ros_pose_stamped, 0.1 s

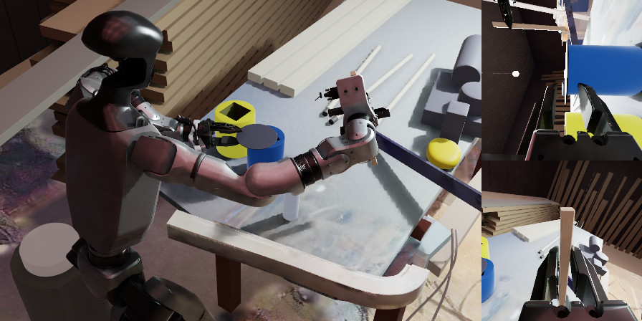R 399 -271 303, 76 65 -2, 62 -72 31, 11. L 291 -28 111, 64 -77 1, 1 -1 -100, 26. Camera -428 -830 957, 51 56 -65, 74 -67 0
right_pose: {position: {x: 0.3994, y: -0.2708, z: 0.3031}, orientation: {x: -0.621, y: -0.350, z: -0.688, w: 0.137}}
right_gripper: {position: 0.0112}
left_pose: {position: {x: 0.2907, y: -0.0280, z: 0.1108}, orientation: {x: -0.241, y: 0.661, z: -0.668, w: 0.242}}
left_gripper: {position: 0.0259}

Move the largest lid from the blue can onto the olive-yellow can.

right_pose: {position: {x: 0.3995, y: -0.2707, z: 0.3030}, orientation: {x: -0.621, y: -0.349, z: -0.688, w: 0.137}}
right_gripper: {position: 0.0000}
left_pose: {position: {x: 0.2923, y: -0.0290, z: 0.1131}, orientation: {x: -0.245, y: 0.660, z: -0.669, w: 0.240}}
left_gripper: {position: 0.0269}
